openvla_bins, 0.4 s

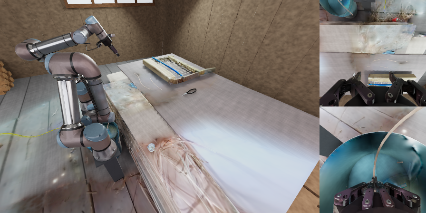R -522 276 1138, 2 88 47, -93 -16 33, 2. L -390 -478 1166, 38 50 78, -54 -56 63, 88. Camera 919, 0 -76 -65

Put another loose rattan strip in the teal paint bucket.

129 143 139 126 128 128 0 128 128 128 128 128 128 255
